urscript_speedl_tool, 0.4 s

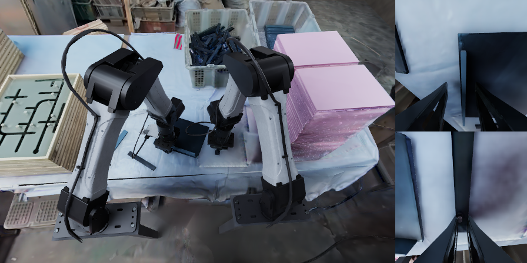R 116 755 364, 0 100 1, 99 0 -13, 19. L -93 742 359, 0 100 -2, 34 2 94, 49. Camera 768, 3 86 51, 100 -4 0

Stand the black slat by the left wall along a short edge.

speedl(in_tool([0.035, -0.030, -0.109, 0.26, 0.05, 0.02]), a=5) # right
rq_move(255) # right
speedl(in_tool([-0.006, 0.017, -0.075, -0.07, -0.05, 0.11]), a=5) # left
rq_move(126) # left
